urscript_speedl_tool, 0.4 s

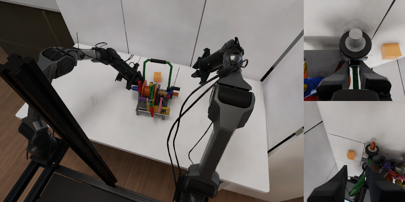R 196 612 592, -38 85 37, -20 32 -93, 37. L -45 728 617, 69 71 -14, 21 -1 98, 18. Camera 799, 0 82 57, 100 0 0

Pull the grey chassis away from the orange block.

speedl(in_tool([0.000, 0.000, 0.000, 0.00, 0.00, 0.00]), a=5) # right
rq_move(158) # right
speedl(in_tool([0.004, -0.015, -0.002, 0.00, -0.01, -0.01]), a=5) # left
rq_move(255) # left
